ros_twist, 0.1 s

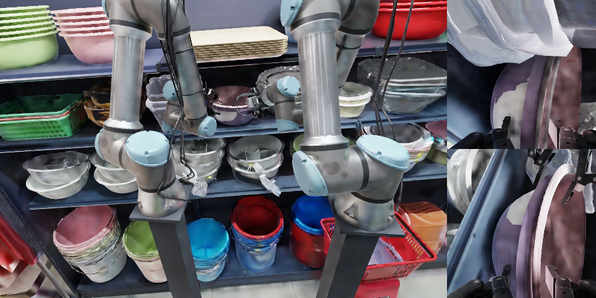R 522 46 104, 68 50 -54, 43 32 84, 46. L 513 187 105, 73 -42 -53, 46 -27 85, 50. Camera -559 -4 559, 83 14 -53, 13 -99 -6

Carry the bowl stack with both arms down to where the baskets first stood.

right_twist: {linear: {x: -0.042, y: -0.032, z: 0.028}, angular: {x: 0.00, y: 0.00, z: 0.00}}
right_gripper: {position: 0.072}
left_twist: {linear: {x: -0.041, y: 0.024, z: 0.027}, angular: {x: 0.00, y: 0.00, z: 0.00}}
left_gripper: {position: 0.072}
